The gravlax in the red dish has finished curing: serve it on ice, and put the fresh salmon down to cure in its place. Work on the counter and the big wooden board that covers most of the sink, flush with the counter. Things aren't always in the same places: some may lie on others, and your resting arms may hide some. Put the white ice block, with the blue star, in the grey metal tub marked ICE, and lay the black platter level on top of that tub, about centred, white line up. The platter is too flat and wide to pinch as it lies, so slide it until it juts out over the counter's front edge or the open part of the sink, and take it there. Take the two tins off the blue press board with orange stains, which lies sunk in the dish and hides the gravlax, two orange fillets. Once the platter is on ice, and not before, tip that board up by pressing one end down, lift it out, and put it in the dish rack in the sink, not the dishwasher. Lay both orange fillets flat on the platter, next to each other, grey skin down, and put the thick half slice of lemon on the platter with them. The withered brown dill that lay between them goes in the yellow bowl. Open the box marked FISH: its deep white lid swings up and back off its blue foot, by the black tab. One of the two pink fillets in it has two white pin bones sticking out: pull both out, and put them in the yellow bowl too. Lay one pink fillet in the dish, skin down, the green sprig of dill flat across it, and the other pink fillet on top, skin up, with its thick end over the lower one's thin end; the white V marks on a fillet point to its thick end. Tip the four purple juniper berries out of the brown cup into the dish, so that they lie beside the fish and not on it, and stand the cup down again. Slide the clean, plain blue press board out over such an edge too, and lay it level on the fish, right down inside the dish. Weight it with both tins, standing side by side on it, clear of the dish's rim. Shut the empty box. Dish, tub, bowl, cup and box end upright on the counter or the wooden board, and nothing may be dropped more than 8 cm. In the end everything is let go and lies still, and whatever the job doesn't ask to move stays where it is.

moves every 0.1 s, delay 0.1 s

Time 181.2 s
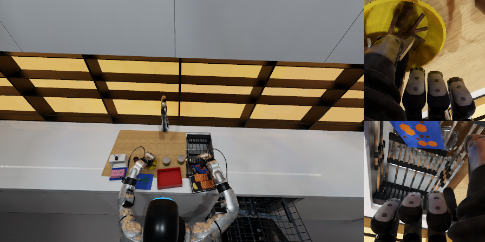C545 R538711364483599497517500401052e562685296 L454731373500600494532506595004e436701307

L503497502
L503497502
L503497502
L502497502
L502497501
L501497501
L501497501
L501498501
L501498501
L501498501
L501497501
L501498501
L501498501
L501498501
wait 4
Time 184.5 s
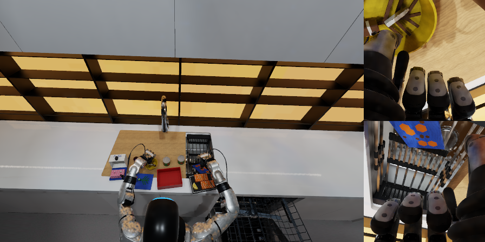C545 R538711364483599497517500401052e562685296 L454723374498600496532505595015e435698308

L473483488499493493500
L473490488500493493500
L474494487500493492505
L470497486500492492505
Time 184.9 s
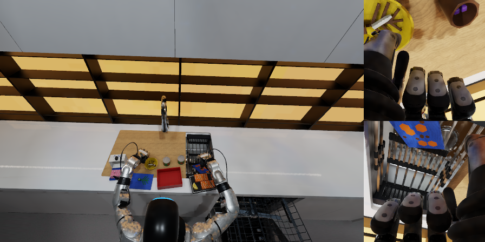C545 R538711364483599497517500401052e562685296 L445718371503600495525504597016e430696305

L467497486500492492500
L466496487501492492500
L465498486500492492500
L466498486501492491500
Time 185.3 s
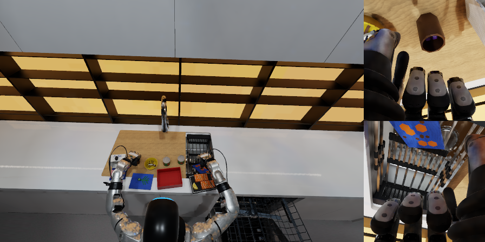C545 R538711364483599497517500401052e562685296 L433717366511599495515503599018e424697300

L465499486500491491505
L463499485500491491505
L464499486500491491500
L465502486501491492500
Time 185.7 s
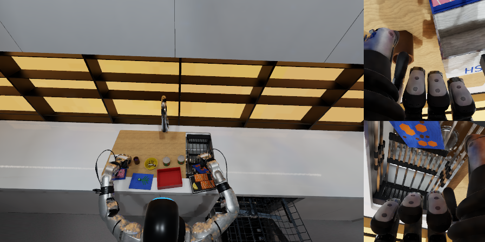C545 R538711364483599497517500401052e562685296 L420717362520598497504502600020e420696295

L467504487501492492500
L471504488500493493500
L476503490500494494500
L487507493500496497500
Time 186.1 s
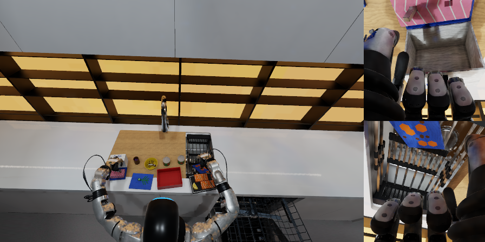C545 R538711364483599497517500401052e562685296 L409718358528596499494502600020e417694292

L494510496
L498511498
L500509499
L499510498
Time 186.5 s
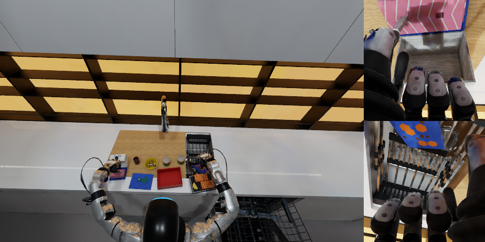C545 R538711364483599497517500401052e562685296 L407721357530596500492502600020e417695291

L499510498
L499509499
L498509498
L498507498
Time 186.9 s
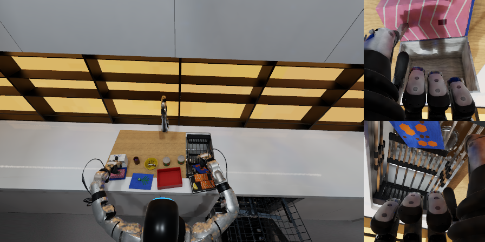C545 R538711364483599497517500401052e562685296 L408724357530596501493502600020e417696291

L497505497
L497504497
L497504497
L498503497
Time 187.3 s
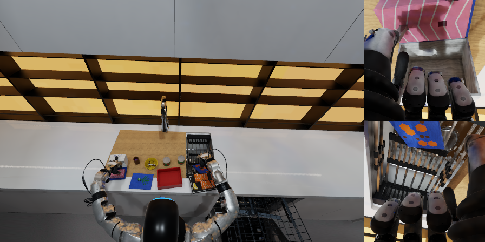C545 R538711364483599497517500401052e562685296 L408725357530596501492502600020e417697291

L498503497
L498502498
L498501498
L498502498
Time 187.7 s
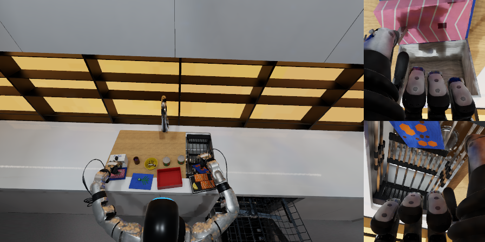C545 R538711364483599497517500401052e562685296 L408725357529596501492502600020e417697290

L498502498
L498502497
L498502497
L498502498
L498501498
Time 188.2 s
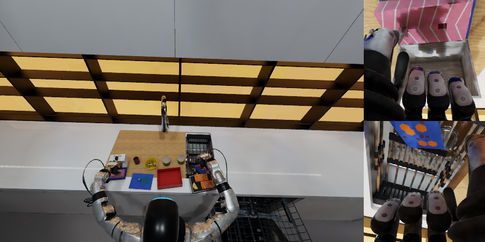C545 R538711364483599497517500401052e562685296 L408725357529596500493502600020e417697290

L498501498
L498502498
L498502497
L498502497
L498501498
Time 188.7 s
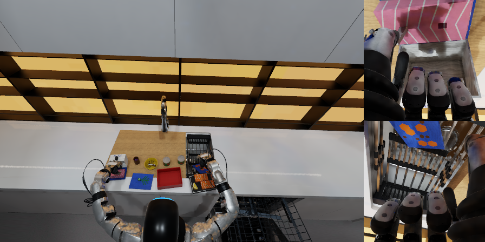C545 R538711364483599497517500401052e562685296 L408725357529596500493502600020e417697291

L498501498
L498501498
L497502498
L498502498
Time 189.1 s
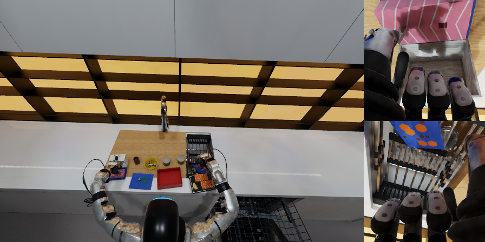C545 R538711364483599497517500401052e562685296 L408725357529596500493502600020e417697291

L498502497
L498501498
L498501498
L498501498
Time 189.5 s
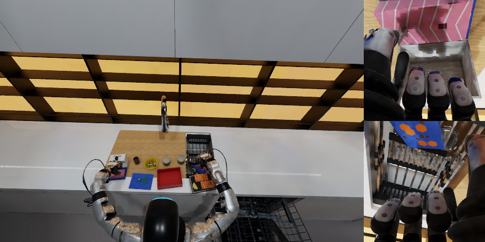C545 R538711364483599497517500401052e562685296 L408725357529596501493502600020e417697290

L498502497
L498502497
L498501498
L498501498
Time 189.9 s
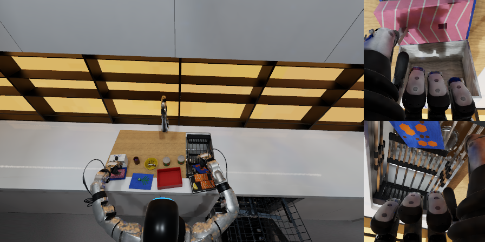C545 R538711364483599497517500401052e562685296 L408725357529596500493502600020e417697290

L498501498
L497502497
L497502497
L499506495
L500510493499498499500
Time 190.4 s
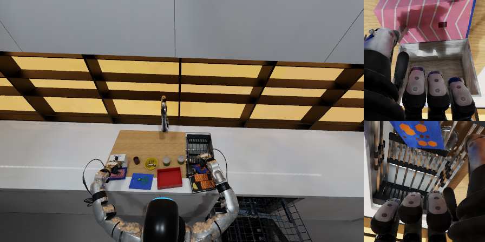C545 R538711364483599497517500401052e562685296 L408725357529596500493502600020e417697290

L502511495
L503508499
L501504500
L499502499
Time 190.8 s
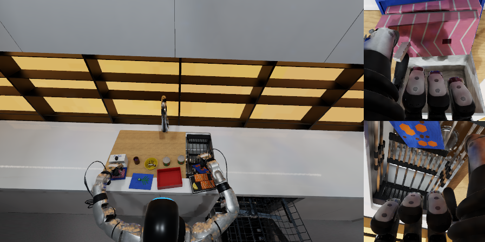C545 R538711364483599497517500401052e562685296 L409729356530595500492503600020e417699289

L498501498500499500477
L498501498500499500477
L498501498
L498501498
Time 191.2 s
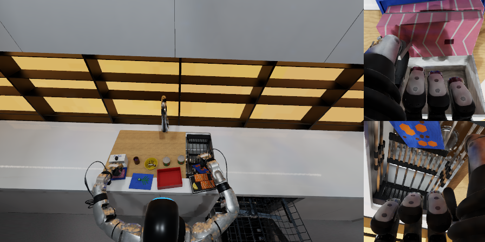C545 R538711364483599497517500401052e562685296 L409729356530595500492502600004e417699288

L498501498
L498501498
L499496498
L500491498
L501486499
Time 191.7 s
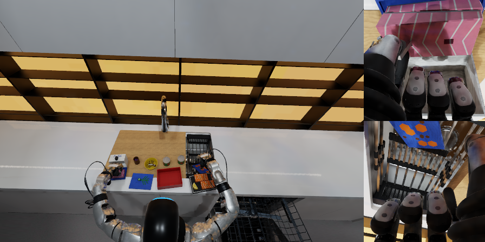C545 R538711364483599497517500401052e562685296 L409729356530596500491502600004e417699288

L501482499
L502474500
L503466500
L516475505497496498499
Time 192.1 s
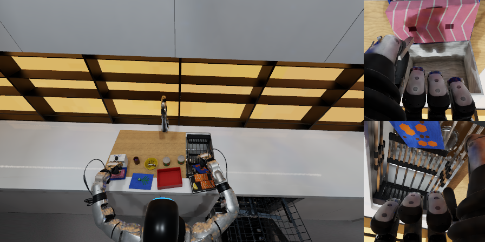C545 R538711364483599497517500401052e562685296 L409722356529596500491503600004e417698289

L529487509494491497499
L535495511492489497499
L534498511491488499499
L534500511491488499499
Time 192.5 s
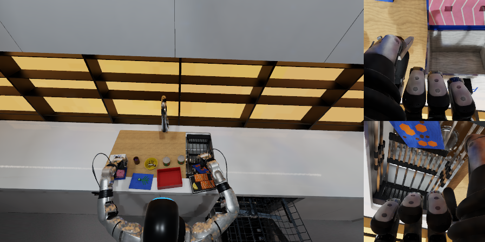C545 R538711364483599497517500401052e562685296 L420717359534594497483509598004e420699293

L534501511490488499499
L533501511490487499499
L533502512490487499499
L532504511490487499499
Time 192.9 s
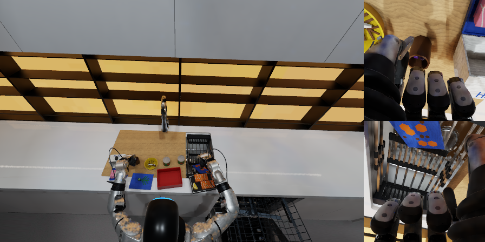C545 R538711364483599497517500401052e562685296 L434716364538592491472520594004e427699302

L531504511490486500499
L531503511490486500499
L530503512490487500499
L521514509492489501499
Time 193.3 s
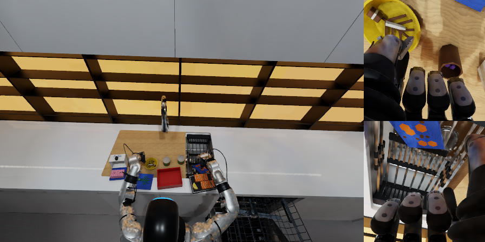C545 R538711364483599497517500401052e562685296 L448716369543589487461531587004e438696310

L512523505494491502499
L506524504496494502499e511501503
L505518503498496502499e508499502
L503516501
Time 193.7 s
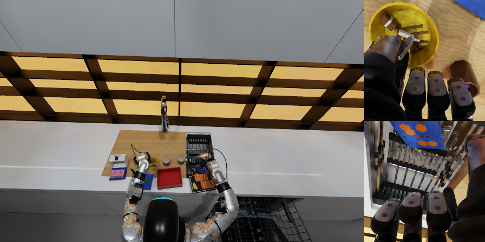C545 R538711364483599497517500401052e562685296 L454723371545588485453538580004e446695313

L502513501
L501512501
L501510501
L500509500
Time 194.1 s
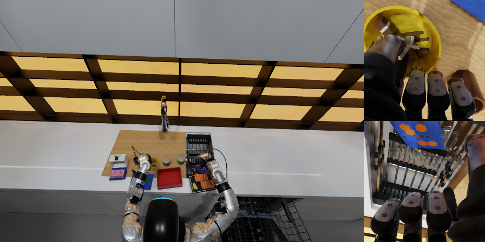C545 R538711364483599497517500401052e562685296 L454727371545588485452538579004e447696313

L500508500
L501508500
L502506501
L501504500
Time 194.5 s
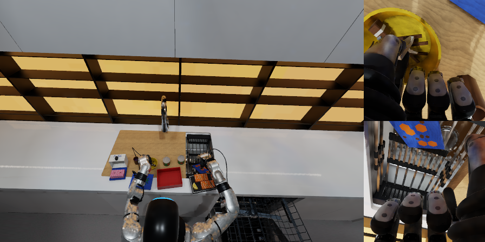C545 R538711364483599497517500401052e562685296 L454731371545588485451538579004e447697313

hold
hold
hold
hold
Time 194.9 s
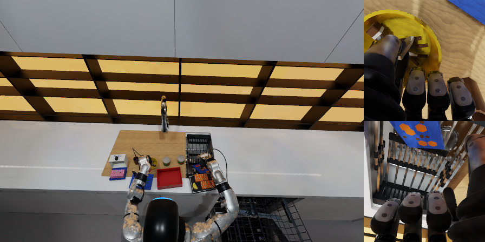C545 R538711364483599497517500401052e562685296 L454731371545588485451538578004e447698313

L501503501500502502499
L502507501500502503499
L501506500
L500503500
L499501500500500501519
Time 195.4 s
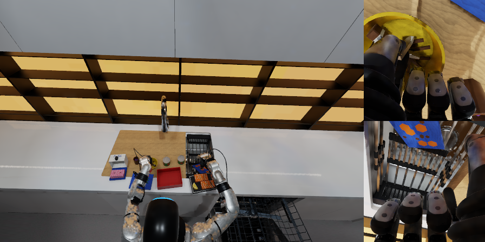C545 R538711364483599497517500401052e562685296 L455733371543589484452538579004e448698313

L499501500500500501519
L499500500500500501511
hold
L493488500
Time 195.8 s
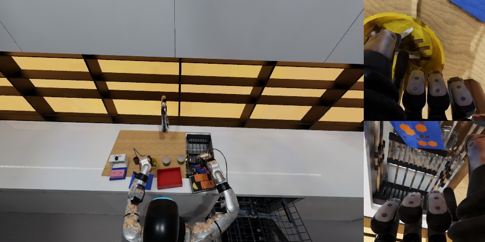C545 R538711364483599497517500401052e562685296 L455733371543589484452538579015e447698312

L488476500
L484475487501504505500
L483482474502507509500
L486487470504509510500
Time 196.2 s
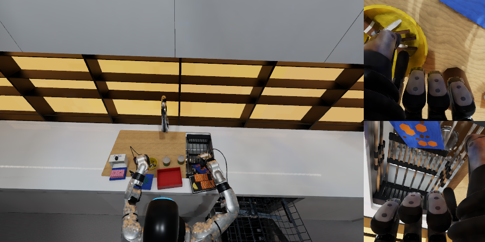C545 R538711364483599497517500401052e562685296 L449727368540590483452537580015e442697311

L487488471504509510500
L483490471504509510500
L481491473503508509500
L481492478504510511515e472492479
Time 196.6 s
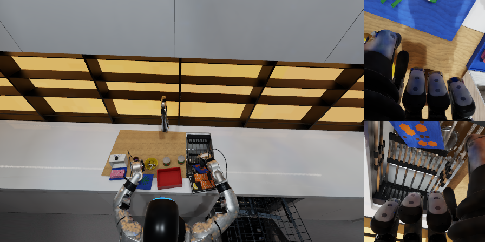C545 R538711364483599497517500401053e562685296 L441725356524595481458528586015e429700302

L478493483504511513515e473488478
L476498484503512514520
L475501487503513514516
L471499492504513514520
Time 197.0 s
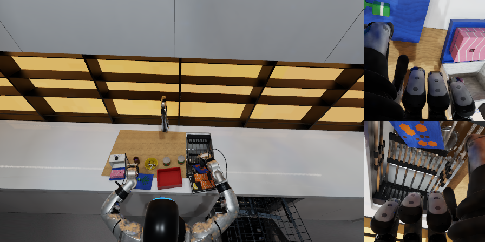C545 R538711364483599497517500401053e562685296 L433723350506598483465518592037e421697295

L470496496505513514515
L466495502505512514512
L462495506505512514508
L470496507504508509500
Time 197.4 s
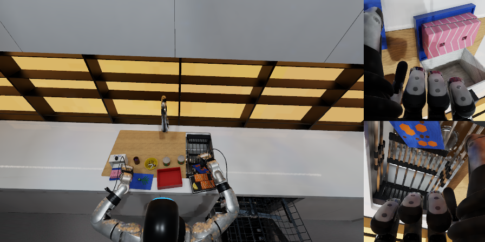C545 R538711364483599497517500401053e562685296 L422724348485598487478509597057e415694287

L471497510503506508500
L472496514503505507500
L469496513502503507500
L471497511502502506500
